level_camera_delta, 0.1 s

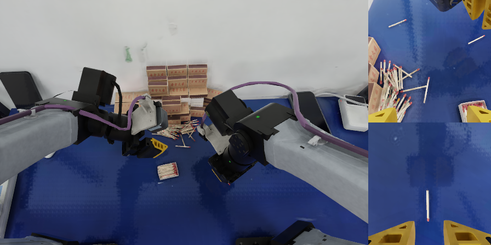R 114 546 162, -5 100 5, 81 1 58, 18. L -43 506 228, 81 58 8, 11 -1 -99, 48. Camera 604, 2 89 46, 100 -2 0

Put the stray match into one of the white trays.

R503498492501501500499 L500500500500500500499
